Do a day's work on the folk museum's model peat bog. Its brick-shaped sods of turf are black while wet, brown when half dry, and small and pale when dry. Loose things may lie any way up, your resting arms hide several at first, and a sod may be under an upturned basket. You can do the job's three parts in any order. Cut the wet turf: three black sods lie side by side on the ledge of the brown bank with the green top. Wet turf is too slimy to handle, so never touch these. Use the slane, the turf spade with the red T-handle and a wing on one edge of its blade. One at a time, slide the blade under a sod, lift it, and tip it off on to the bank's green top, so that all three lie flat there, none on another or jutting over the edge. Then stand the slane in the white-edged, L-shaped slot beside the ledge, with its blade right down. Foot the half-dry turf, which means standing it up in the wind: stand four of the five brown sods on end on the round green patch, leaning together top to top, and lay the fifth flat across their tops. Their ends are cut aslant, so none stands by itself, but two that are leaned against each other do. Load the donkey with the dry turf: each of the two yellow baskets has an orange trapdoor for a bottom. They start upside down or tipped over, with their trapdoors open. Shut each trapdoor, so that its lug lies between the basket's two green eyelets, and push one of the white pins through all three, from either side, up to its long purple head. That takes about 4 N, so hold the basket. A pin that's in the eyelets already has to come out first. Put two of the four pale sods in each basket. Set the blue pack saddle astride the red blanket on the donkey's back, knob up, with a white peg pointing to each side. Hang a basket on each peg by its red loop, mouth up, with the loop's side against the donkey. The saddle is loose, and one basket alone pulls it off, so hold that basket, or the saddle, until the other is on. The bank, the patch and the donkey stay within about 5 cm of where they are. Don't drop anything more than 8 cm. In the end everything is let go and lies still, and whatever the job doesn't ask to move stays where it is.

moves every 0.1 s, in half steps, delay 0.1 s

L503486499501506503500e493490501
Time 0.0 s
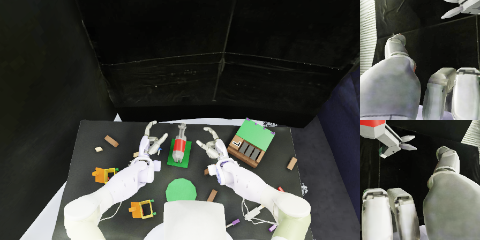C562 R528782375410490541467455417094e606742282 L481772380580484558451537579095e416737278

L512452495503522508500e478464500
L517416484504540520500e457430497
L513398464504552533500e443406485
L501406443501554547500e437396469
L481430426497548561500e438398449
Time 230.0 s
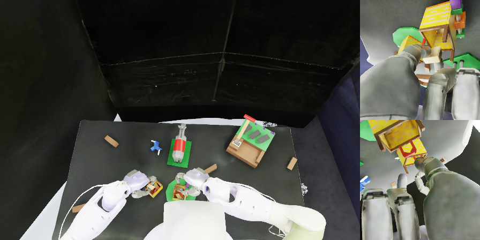C562 R504791319449586489529505404027e615743272 L469798320532595499535489593015e396742234

L500510500
L500508500
L501508498500502500490
L501508498500504500490
L500506500e497492510
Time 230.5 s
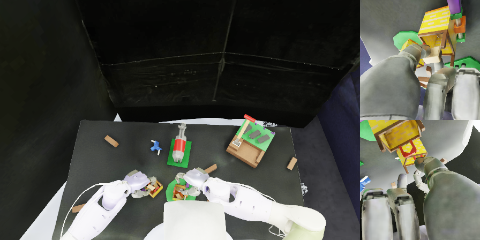C562 R504791319449586489529505404027e615743272 L469800320531595497537490592015e396743235

L499504502e496490509
L497506501
L500508500
L500508500
L500506500
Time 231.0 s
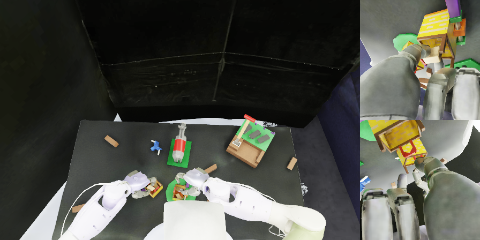C562 R504791319449586489529505404027e615743272 L469802320531595497538490592015e396743236

L500506500
L500508500
L502508501
L503506499e497492510
L501502498e496490509
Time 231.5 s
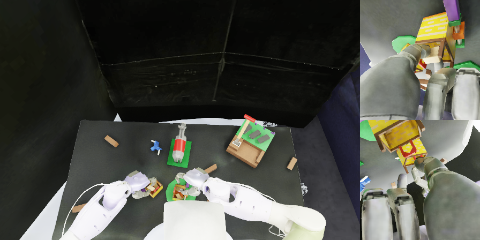C562 R504791319449586489529505404027e615743272 L469804320531595497538491592015e396743236

L496498503
hold
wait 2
L500500500499500502516
L500500500499500502516
L500500500500500500514
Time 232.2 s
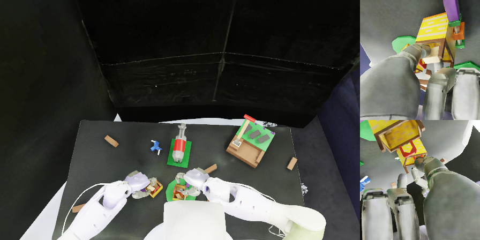C562 R504791319449586489529505404027e615743272 L469804320531595497538491592019e396742237

hold
hold
hold
hold
L500488500
L500476500
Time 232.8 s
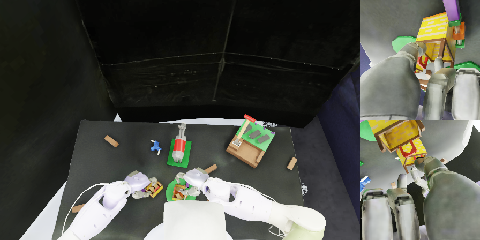C562 R504791319449586489529505404027e615743272 L469804320531595497538491592026e396742237

L500472500
L500472500
L497472501
L497472501
L500472500
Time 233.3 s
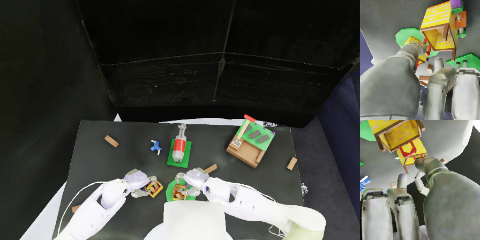C562 R504791319449586489529505404027e615743272 L469796320531595497538491592026e394739237

L500472500
L499484502
L497496501
hold
hold
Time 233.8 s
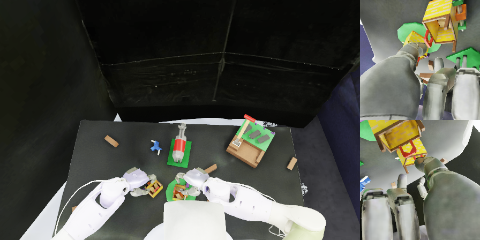C562 R504791319449586489529505404027e615743272 L469792320531595497538491592026e394738237

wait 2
L498500513501496498500e503508504
L494502548505484494500e513526511
L489504590508468488500e526546519
L483508621511456483500e541564529
L475514637509446478500e554574535
L473524636504440473500e566576542
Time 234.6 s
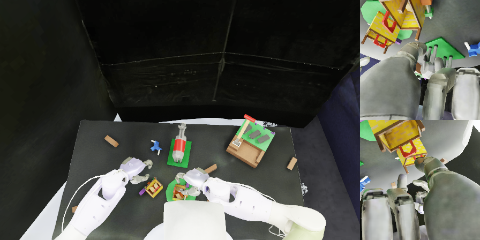C562 R504791319449586489529505404027e615743272 L464794341538592512510483598026e400747241

L479534625500440473500e576570544
L488546606494444475500e583562545
L498554581490450475500e582552542
L508554557486458478500e574538536
L513544537488468483500e559526529
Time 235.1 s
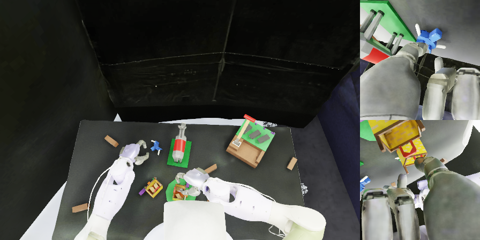C562 R504791319449586489529505404027e615743272 L459806369546583531457491590026e419763252

L513526520494482490500e536514518
L507510508497494496500e514504507
hold
hold
hold
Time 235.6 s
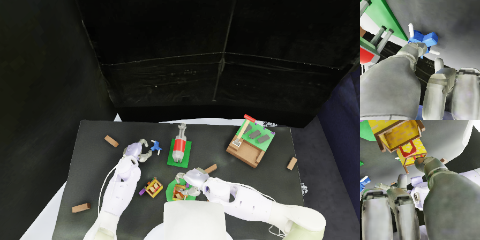C562 R504791319449586489529505404027e615743272 L461811373548582532446498584026e427766255

hold
L504506502500500500507
L507512504500500500507
L509514504
L509510504
L507508504
L507510504
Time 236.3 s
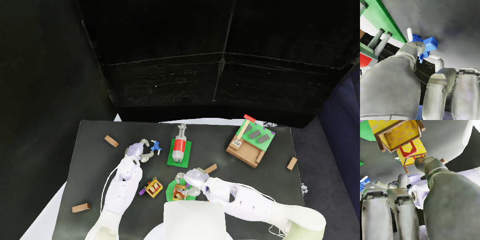C562 R504791319449586489529505404027e615743272 L462814374548582532446498584032e428767257

L507510504
L505506503
L505506503
L505506503
L504504502
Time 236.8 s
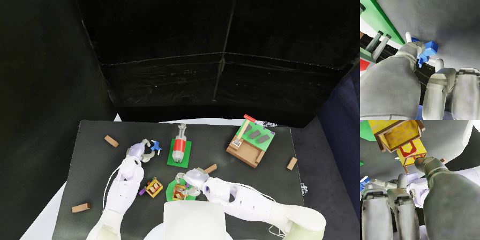C562 R504791319449586489529505404027e615743272 L464816374548582532446498584032e430767258

L503504504
L505504504
L505504503
L504506502
L504506502
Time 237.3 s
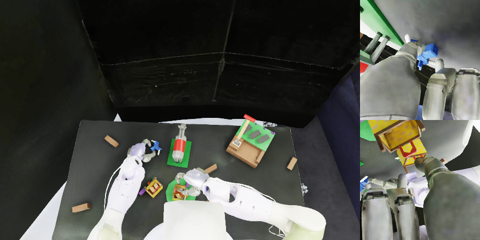C562 R504791319449586489529505404027e615743272 L465817375548582532446498584032e431767259

L505504503
L505504503
L505506504
L503506504
hold
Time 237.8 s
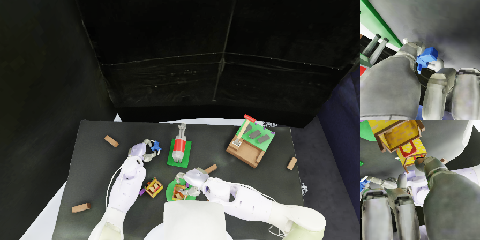C562 R504791319449586489529505404027e615743272 L465819376548582532446498584032e432767259

hold
hold
hold
L501498498500500500467
L500498500500500500467
L500502500500500500488
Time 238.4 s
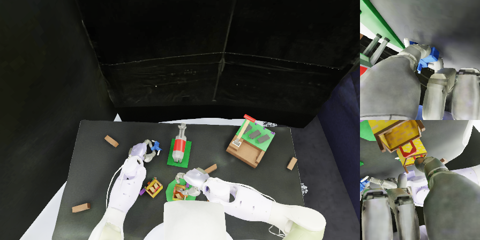C562 R504791319449586489529505404027e615743272 L466819376548581532446498584015e432767260

L500500500500500500488
L500500500500500500488
L500488500
L500476500
L498472499
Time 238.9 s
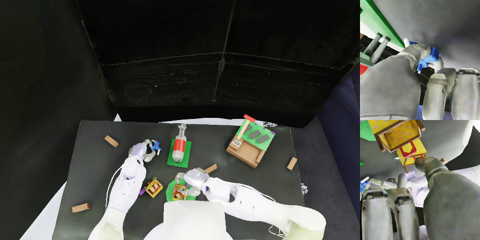C562 R504791319449586489529505404027e615743272 L466817376548581533446498584015e432767259

L498474499
L500474500
L500472500
L500472500
L498476499
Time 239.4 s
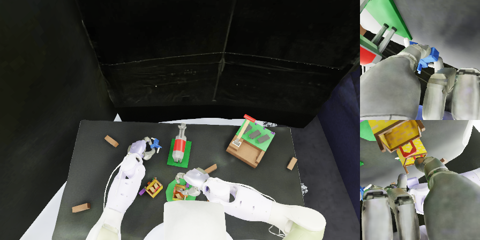C562 R504791319449586489529505404027e615743272 L466810376548581533446498584015e430766258

L498488499
hold
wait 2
L502498501e500500500
L508492502501500494490e500500500
L515484501502500487490e498500499
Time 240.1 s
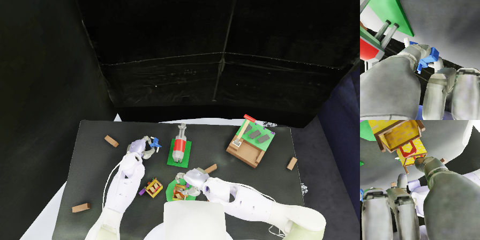C562 R504791319449586489529505404027e615743272 L466807376549581532446498584015e429766258

L521474503504500482490e496500498
L525466503507500477490e496500498
L530458503507500472490e495500496
L532450502507500468490e495500496
L532442502509498464490e495500496
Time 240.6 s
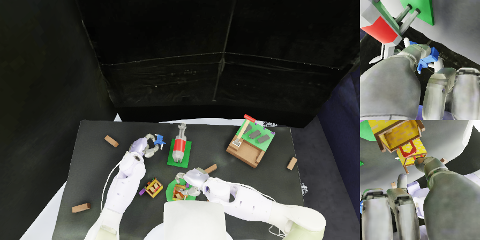C562 R504791319449586489529505404027e615743272 L473799376564568536447506584015e428766258

L531436500509498460490e494500495
L530428499508498457490e493498496
L527422500507498454490e493498496
L521418499508496453490e493498496
L514416498506496452490e494498495
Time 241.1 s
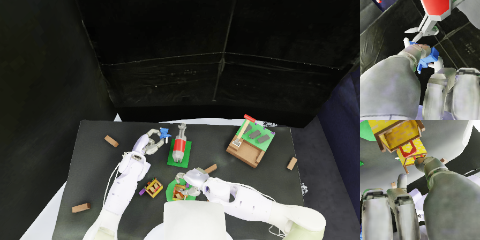C562 R504791319449586489529505404027e615743272 L481780376585534541450522584015e426766256

L509416495504496451490e494498495
L503416495505494449490e492498494
L496420494503492448490e492498494
L492426494499492448490e492498494
L487432494496494449490e492498494
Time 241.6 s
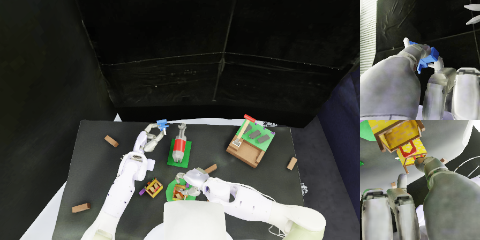C562 R504791319449586489529505404027e615743272 L482758375588490547461541582015e424765255

L483436494495494451490e492498494
L480444495493492452490e492498494
L478452494492494454490e492498494
L479460492490494457490e492498494
L478468494487494458490e492498494
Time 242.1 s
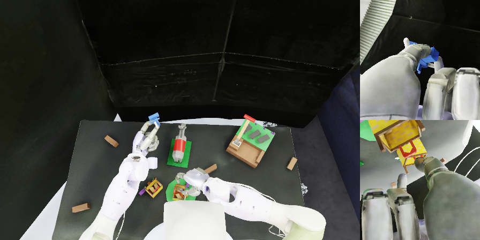C562 R504791319449586489529505404027e615743272 L477742373572456553480561577015e422765253

L483476494485496462490e494498495
L486484493485498463490e494498495
L487488494485498466490e494498495
L489492495485498472490e495498496
L492496494486500475490e495498496
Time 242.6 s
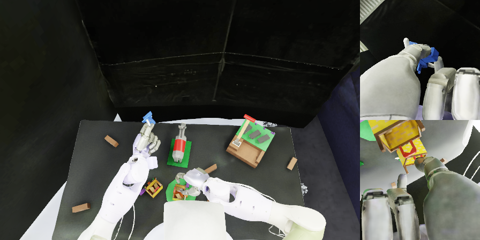C562 R504791319449586489529505404027e615743272 L474737371553442562502574567015e421764252

L496500494486500478490e495498496
L498500495487500480490e495498497
L499502493488500483490e496498498
L500502496490500488490e497500496
L501502498493500492490e498500499
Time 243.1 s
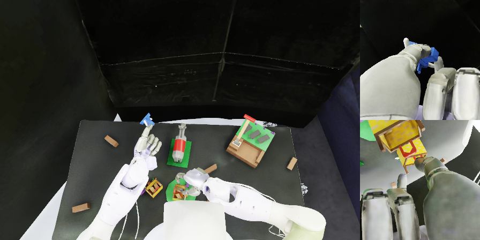C562 R504791319449586489529505404027e615743272 L473737370542441569517580558015e419764251

Le498500499
Le498500499
hold
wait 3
L500502500e498500499
L499506502495500496490e500500500
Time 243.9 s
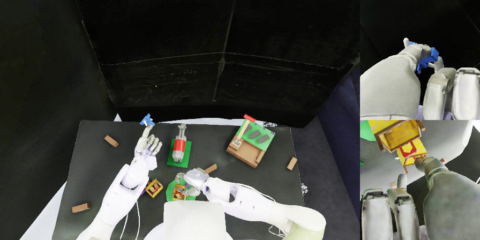C562 R504791319449586489529505404027e615743272 L473738370540442571519581556015e419764251

L498510504492502489490e502500501
L498516508489502486490e504502502
L499522511486500482490e506502505
L501526512485500477490e506502505
L503532513481502475490e507502508
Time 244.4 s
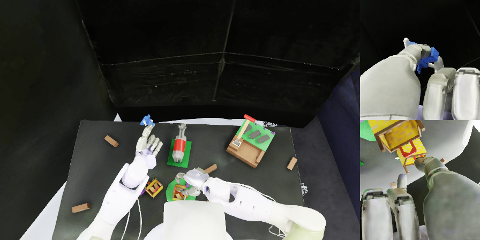C562 R504791319449586489529505404027e615743272 L473742371534444576530583548015e420764252

L505536513478502472490e507502508
L506540514476502468490e509502509
L509544513474502467490e511502510
L511546510470502465490e511504510
L515548510468502464490e511502510
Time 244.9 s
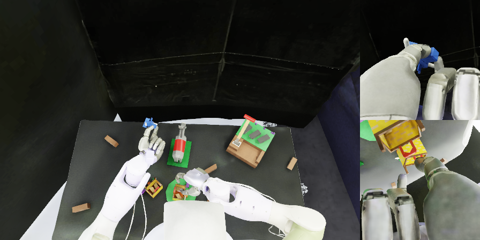C562 R504791319449586489529505404027e615743272 L474753375520455587554579528015e422764254

L519548507469502463490e513502511
L522546504469504463490e513502511
L526546502467504464490e513502511
L531544500468504462490e513502511
L536542495468506462490e513502511
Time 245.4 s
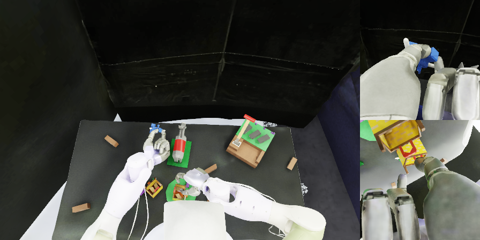C562 R504791319449586489529505404027e615743272 L480765376511478597580560504015e426765257

L535538493467506464490e513502511
L538534492468506464490e513502511
L538528490470506465490e513500511
L539524488470506465490e511500510
L537520487471506468490e511500510
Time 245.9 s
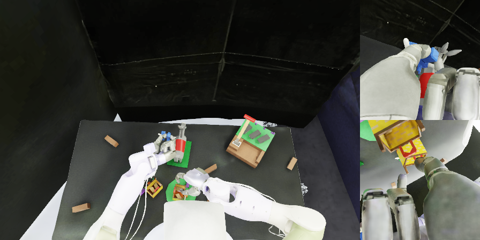C562 R504791319449586489529505404027e615743272 L490774374514504599595527486015e429765259

L535514488474506472490e512500508
L534510490477506473490e510500507
L532506489481506475490e508500506
L526504488482506478490e506500505
L522504491485504481490e506500505
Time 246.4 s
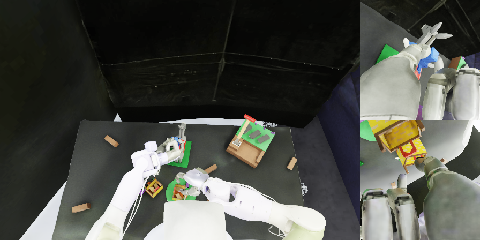C562 R504791319449586489529505404027e615743272 L499777370523521595597498477015e431765262

L519502494489502486490e505500503
L512500495492502489490e505500503
L505500498495502496490e504500502
Le502500501
hold
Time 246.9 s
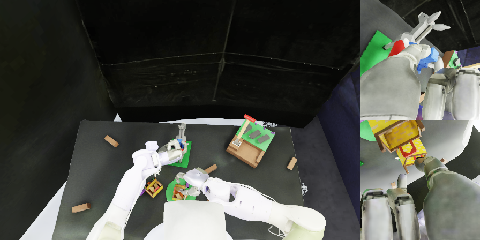C562 R504791319449586489529505404027e615743272 L502777369527526593596487476015e432766262

hold
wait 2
R500500500500500500540 L500504500
R500500500500500500540 L500508500
R500500500500500500538 L502510501501500498490
R500500500500500500521 L502508501e485490504
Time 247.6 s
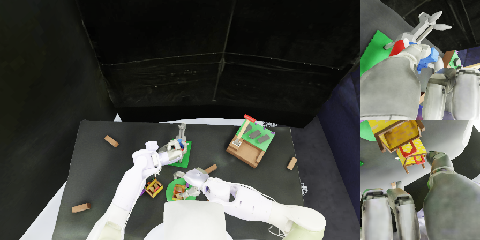C562 R504791319449586489529505404069e615743272 L502778369527526593596487476015e432765262

R500500500500500500510 L500508500e481488506
L496504503
L500506500503498499490
L499506502
L500508500e488490505
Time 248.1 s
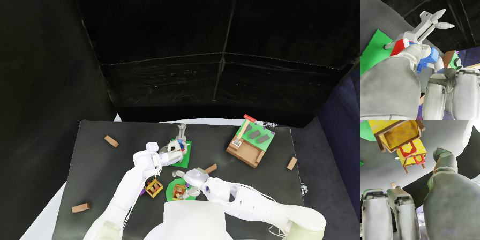C562 R504791319449586489529505404084e615743272 L503780369527525593596486476015e430764263

L500506500e485488508
L496506503
L500506500
L500506500
L500506500
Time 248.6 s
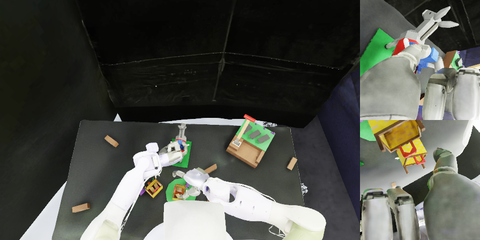C562 R504791319449586489529505404084e615743272 L503782369527524593596486476015e429763264

L500504500
Re498508495 Le493494505
Re498508495 Le493494505
hold
hold
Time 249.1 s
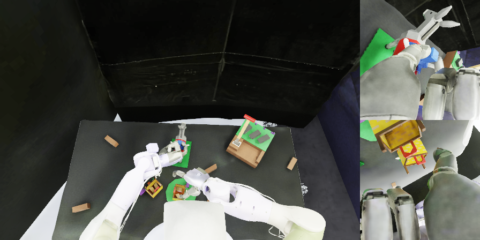C562 R504791319450586489529505404084e615744271 L503782369527524593596486476015e428762264

hold
L500500500500500500522
L500500500500500500522
L500500500500500500517
hold
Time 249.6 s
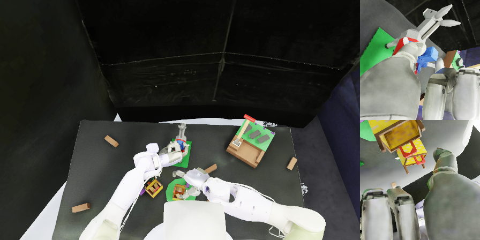C562 R504791319449586489529505404084e615744271 L503783369527524593596486476030e428762264

hold
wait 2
L497492492
L493484483
L490484479
L492484480
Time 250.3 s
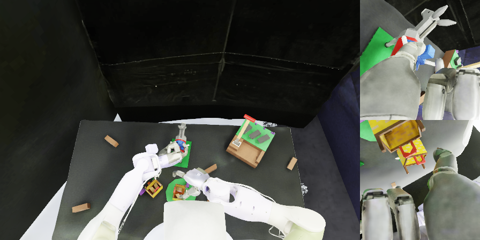C562 R504791319450586489529505404084e615744271 L502780367527524593596486476031e426762262

L492484480
L494492490
L496500498
hold
hold
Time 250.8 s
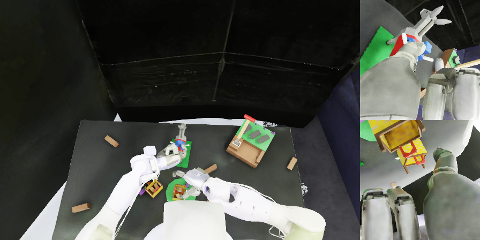C562 R504791319450586489529505404084e616744270 L501778364527524593596486476031e424762260

hold
R502502496496504507500e504504491
R508506488489516522500e514516467
R520514481481530533500e525524441
R537522478479540539500e531522424
R553524484480544537500e533514420
R555522487484538528500e527504431
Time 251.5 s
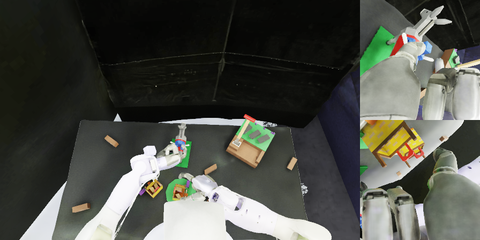C562 R510793316427568494505497400084e620748259 L501778364527524593596486476031e424762260

R540516491492524516500e517498457
R518508495497510505500e508498484
R505502498
hold
hold
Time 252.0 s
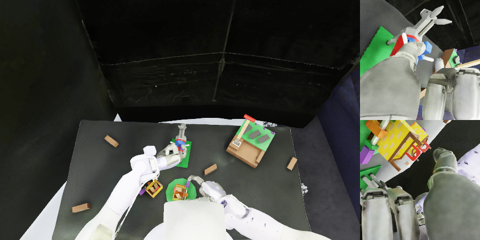C562 R516796314420560502491492401084e623749250 L501778364527524593596486476031e424762260

hold
R499522502e495508502
R499560502e484522501
R498564499e482524500
R497532496e491512500
R498506499
hold
